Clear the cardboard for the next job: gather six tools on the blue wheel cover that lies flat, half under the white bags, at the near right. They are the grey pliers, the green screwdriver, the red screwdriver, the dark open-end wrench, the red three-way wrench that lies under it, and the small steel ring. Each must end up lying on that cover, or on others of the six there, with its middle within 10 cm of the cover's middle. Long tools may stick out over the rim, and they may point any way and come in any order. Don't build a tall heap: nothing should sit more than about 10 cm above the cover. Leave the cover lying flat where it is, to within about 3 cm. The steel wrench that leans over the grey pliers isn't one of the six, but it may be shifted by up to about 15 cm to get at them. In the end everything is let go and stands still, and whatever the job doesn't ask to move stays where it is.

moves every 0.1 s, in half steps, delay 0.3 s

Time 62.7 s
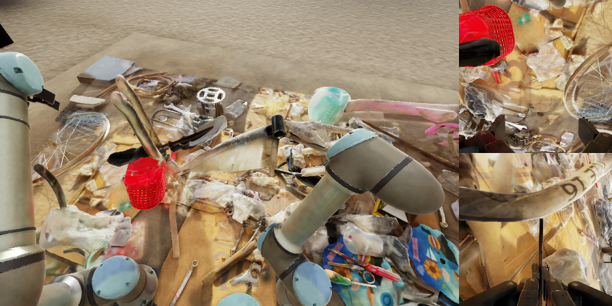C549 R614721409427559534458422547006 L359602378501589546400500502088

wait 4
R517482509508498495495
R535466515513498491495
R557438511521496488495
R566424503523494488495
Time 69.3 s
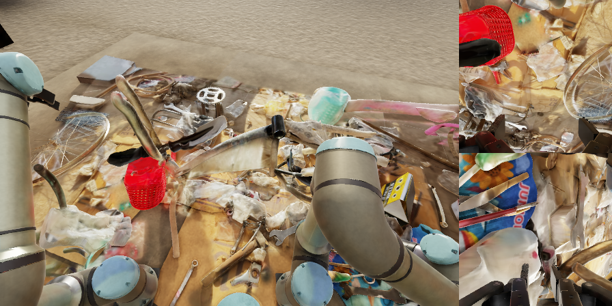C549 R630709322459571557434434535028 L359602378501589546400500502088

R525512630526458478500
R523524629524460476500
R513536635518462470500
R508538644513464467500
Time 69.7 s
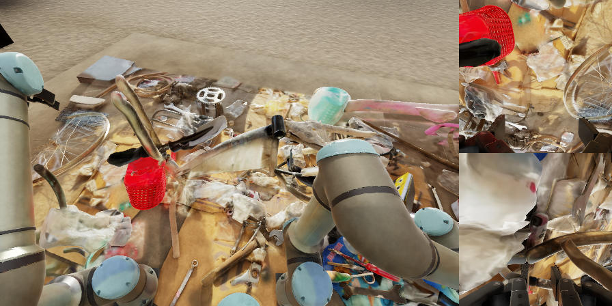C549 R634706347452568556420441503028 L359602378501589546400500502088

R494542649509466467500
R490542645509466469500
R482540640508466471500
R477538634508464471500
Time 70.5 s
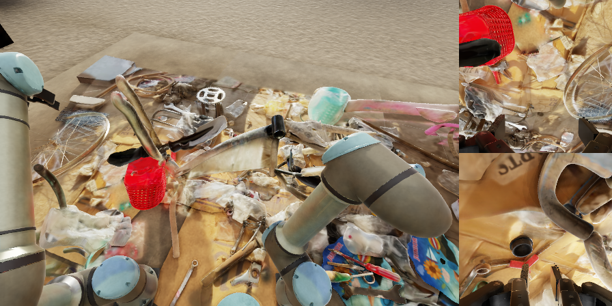C549 R634718395456577546413475458028 L359602378501589546400500502088

R488516529503492494500
R495508512
hold
hold
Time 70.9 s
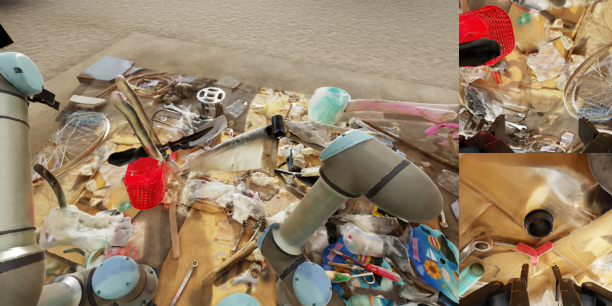C549 R629723411458579544418488444028 L359602378501589546400500502088

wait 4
R493520513504496496500
R484538525505490490500
R477550532505490490500
R474546528501494494500
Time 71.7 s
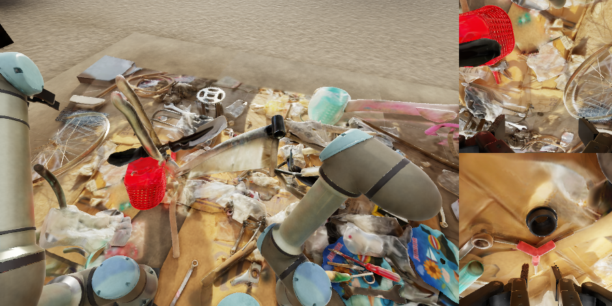C549 R629724412458579544419489443028 L359602378501589546400500502088

R480536520
R483526515
R493512507
R496506502
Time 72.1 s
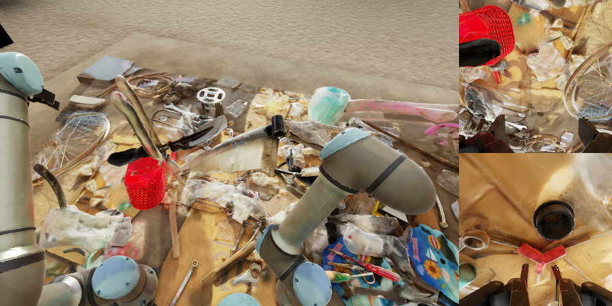C549 R626731416460580544421495439028 L359602378501589546400500502088

hold
hold
R500500498500500500472
R500500498500500500472
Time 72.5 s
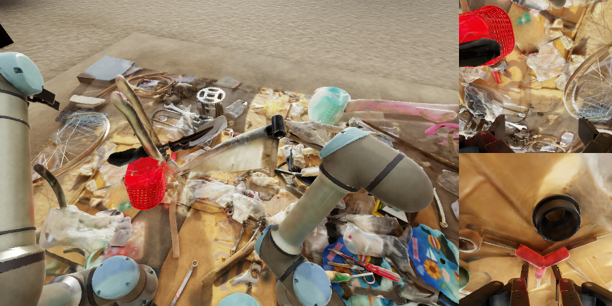C549 R624734418460580544421494438028 L359602378501589546400500502088

R500500498500500500474
R502498500500500500487
R506488496500500500487
R511478493500500500487
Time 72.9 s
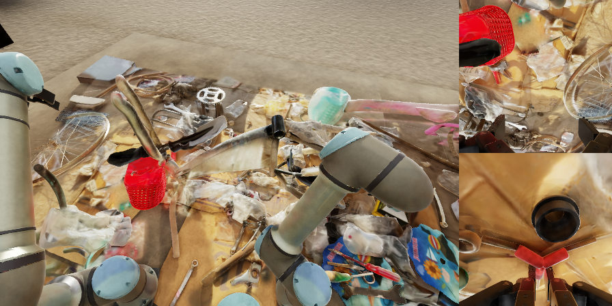C549 R624734418460580544421494438013 L359602378501589546400500502088

R517460487
R520450480502498500490
R520450476
R518456478502498502490
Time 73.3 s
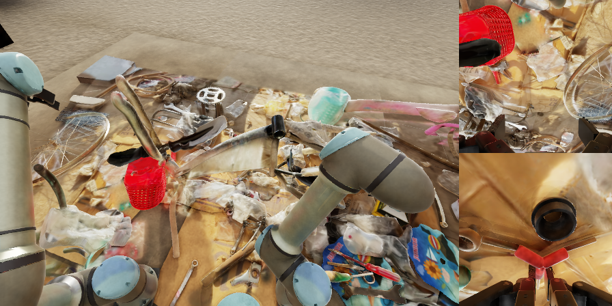C549 R625732417460580544421494438013 L359602378501589546400500502088

R509474489
R506486496
hold
hold
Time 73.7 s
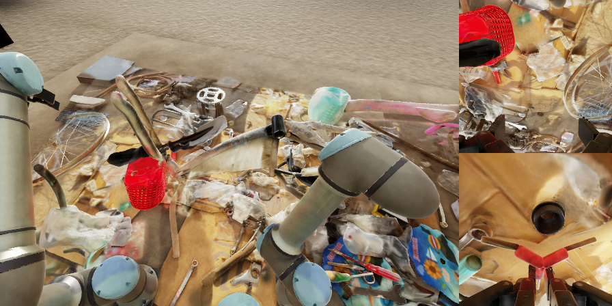C549 R628724413459580544422494438013 L359602378501589546400500502088

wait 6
R514482481504498500490
R531462461506498500490
R549450434510496499490
R552454419510496501490
R532472397512496501490
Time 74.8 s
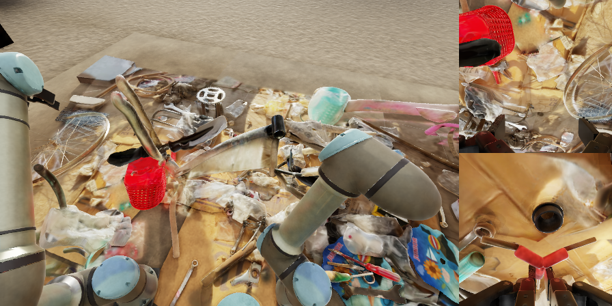C549 R630721411458579545423495437013 L359602378501589546400500502088

R504486383514498501490
R477494371510496495490
R469488370505494492490
R461482373495490488490
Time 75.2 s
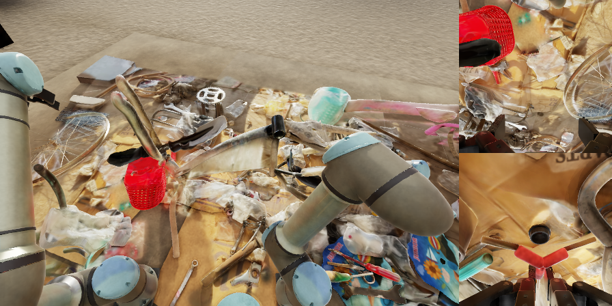C549 R637714395457576549424499435013 L359602378501589546400500502088

R460478377491488489490
R461478375487482489490
R467480368487478489490
R477490367492478495490
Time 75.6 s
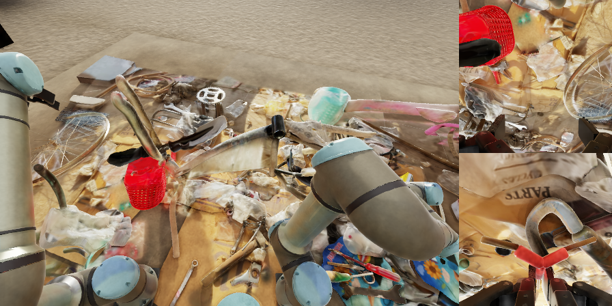C549 R632711372459577549427504432013 L359602378501589546400500502088

R485498371494478499490
R493510368496478504490
R497512364496476504490
R497518362499476506490
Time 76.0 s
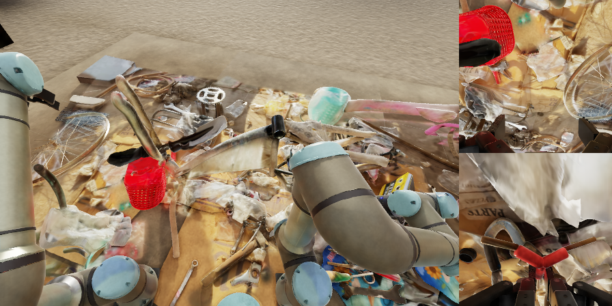C549 R626708348457582538437503422013 L359602378501589546400500502088

R495520364498476504490
R491528362498476504490
R488532358498476502490
R486540357498476502490
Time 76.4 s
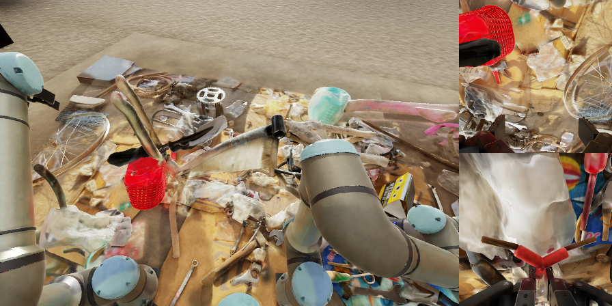C549 R626710323450582530449501414013 L359602378501589546400500502088

R488548358500476500490
R492562384502482502490
R494570408502488504490
R496562450502494504490
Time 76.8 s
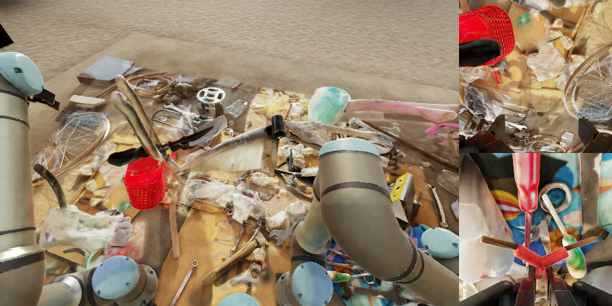C549 R624716297446581521463499407013 L359602378501589546400500502088

R496548476
R498534496
R498528498
R498516498
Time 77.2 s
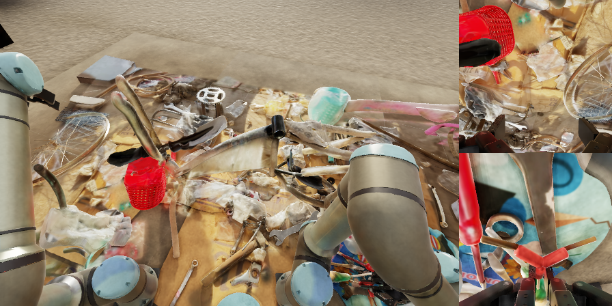C549 R623726282444581518470500405013 L359602378501589546400500502088

R498508500
hold
hold
R498502500500500500514
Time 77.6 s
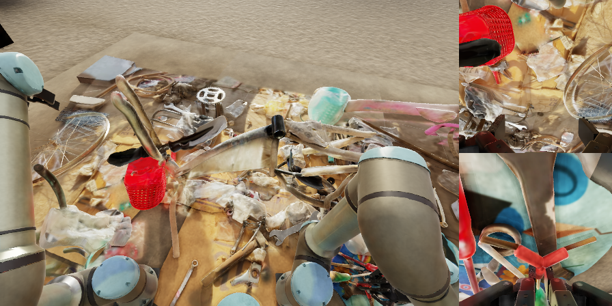C549 R623731282443581518470500405013 L359602378501589546400500502088

R498500500500500500511
R504488498500500500511
R510474497
R521448492
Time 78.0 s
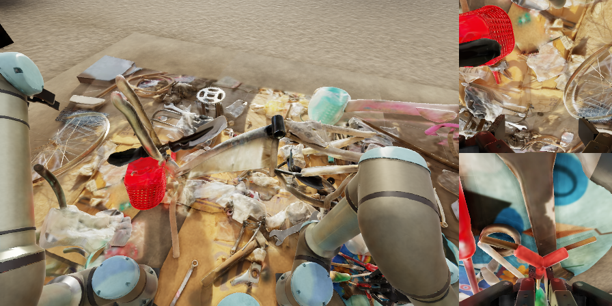C549 R623731282443580518470500405017 L359602378501589546400500502088

R529430492
R535416489500500500536
R535414491500500500536
R529428492500500500535
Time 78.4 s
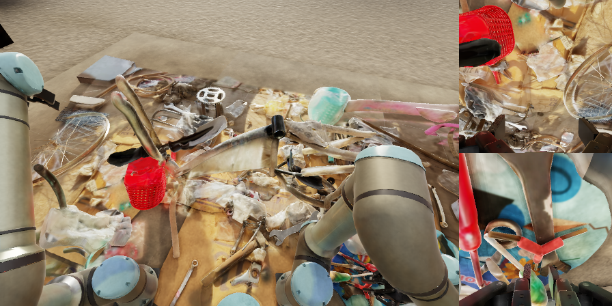C549 R626725281443580518470500405024 L359602378501589546400500502088

R524442494500500500521
R512470497500500500508
R506486500
hold
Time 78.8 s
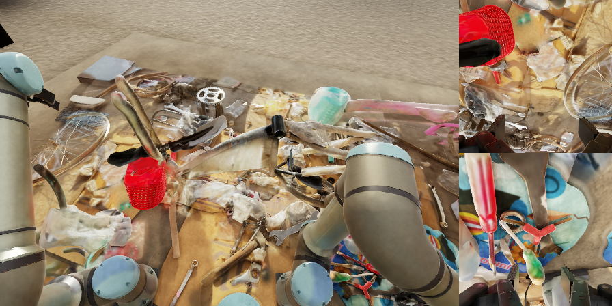C549 R631711279443580518470500404057 L359602378501589546400500502088

hold
hold
hold
hold
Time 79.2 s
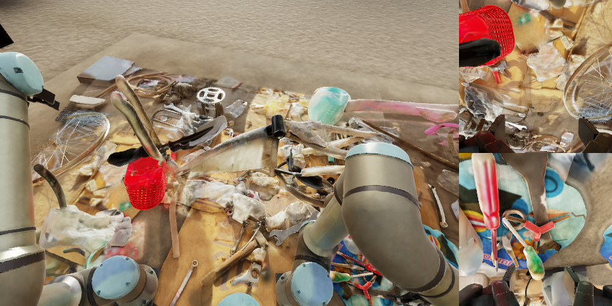C549 R633708279443580518470500404060 L359602378501589546400500502088

hold
hold
hold
hold
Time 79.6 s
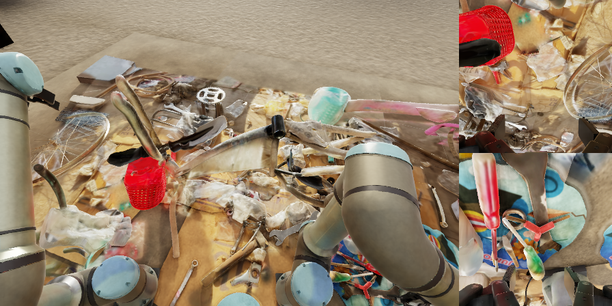C549 R633708279443580518470500404060 L359602378501589546400500502088

hold
hold
hold
hold
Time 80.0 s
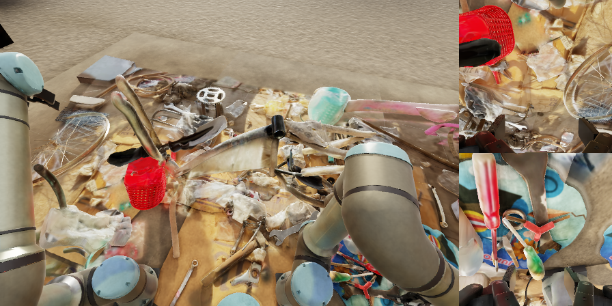C549 R633708279443580518470500404060 L359602378501589546400500502088

done
